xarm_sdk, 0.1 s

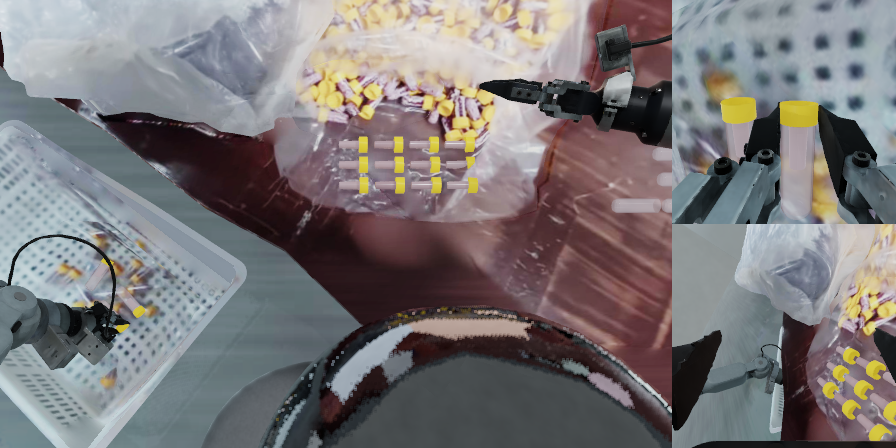R 460 -139 642, 31 93 -21, 50 -35 -79, 91. L 250 476 57, 8 -26 -96, -66 71 -25, 22. Camera 109 39 1233, 29 0 -96, 0 -100 0
right.set_servo_cartesian([460.1, -138.9, 642.2, -105.1, -34.7, -9.8])
right.set_gripper_position(842)
left.set_servo_cartesian([249.7, 476.3, 56.7, -165.6, -6.6, -138.6])
left.set_gripper_position(204)

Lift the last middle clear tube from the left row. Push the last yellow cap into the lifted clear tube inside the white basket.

right.set_servo_cartesian([460.2, -138.8, 642.5, -105.1, -34.7, -9.8])
right.set_gripper_position(847)
left.set_servo_cartesian([248.7, 479.7, 53.6, -166.0, -6.8, -138.5])
left.set_gripper_position(336)
